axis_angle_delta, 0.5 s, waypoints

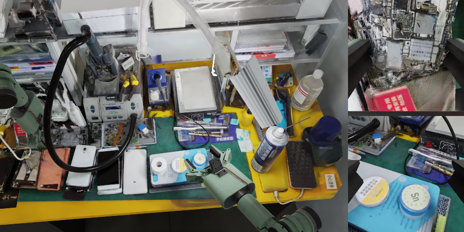R 393 -82 112, 72 54 -43, 60 -80 0, 75. L 452 436 19, 0 0 -100, -100 7 0, 65. Camera 12 -50 941, 52 6 -85, 11 -99 0

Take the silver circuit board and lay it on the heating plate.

right position: 0.0 0.0 0.0
left position: -0.4 -1.1 4.3; rotation: -0.39 -0.17 -0.90 0.3; gripper: 6.0
